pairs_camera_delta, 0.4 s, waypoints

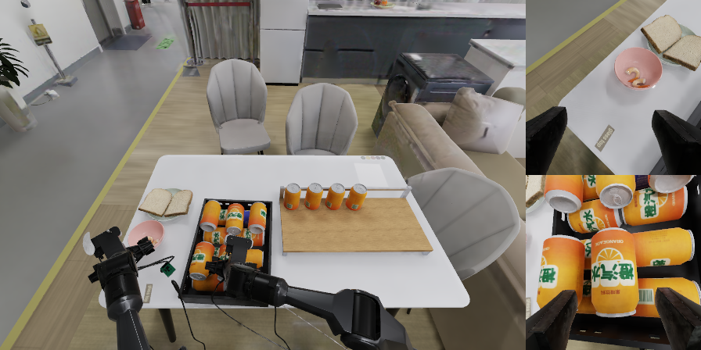R -100 277 761, -23 18 96, 95 24 19, 73. L -391 232 702, -43 16 89, 77 -44 46, 83. Camera 895, 1 -70 -71

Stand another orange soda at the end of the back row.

R: position x=-4 y=-6 z=+2 rotation rx=+2.7 ry=-0.7 rz=-0.7 grip=-1 | L: position x=+0 y=+0 z=+0 rotation rx=+0.0 ry=+0.0 rz=+0.2
